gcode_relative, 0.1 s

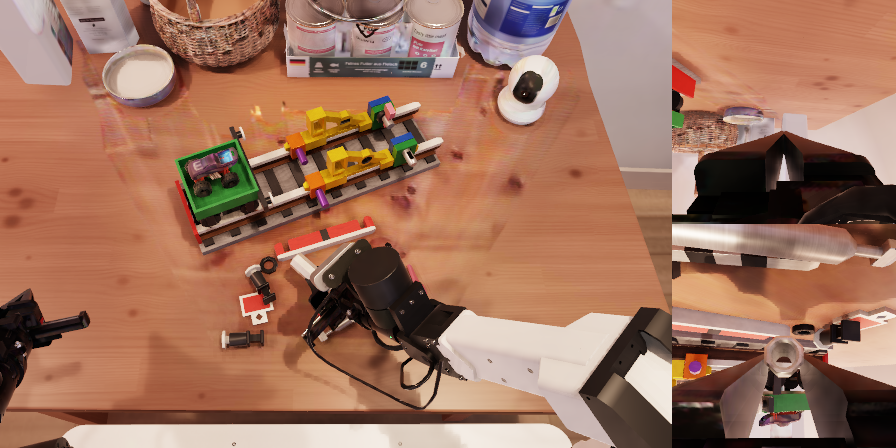R 280 7 52, 52 59 -62, -75 66 0, 23. L 206 349 150, 78 20 -59, -25 97 -1, 0. Camera 3 -4 784, 45 -2 -90, 2 -100 3

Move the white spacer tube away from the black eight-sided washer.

T1 G91 G1 X0.5 Y-1.8 Z-7.2 A0.0 B0.0 C0.0 S9.4
